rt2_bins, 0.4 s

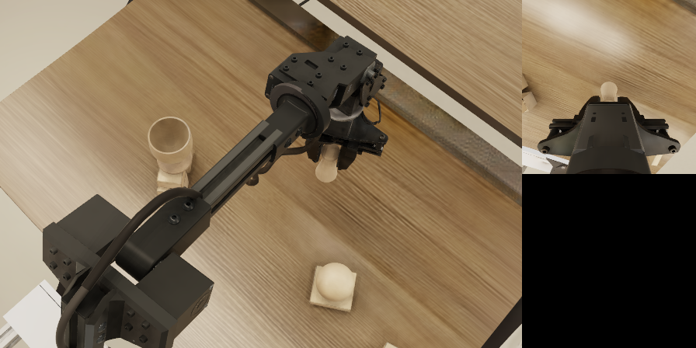R 378 29 113, -1 0 -100, 42 -91 -1, 19. Camera 85 -139 748, 32 29 -90, 67 -74 0

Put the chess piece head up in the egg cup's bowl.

0 105 163 148 127 128 128 193
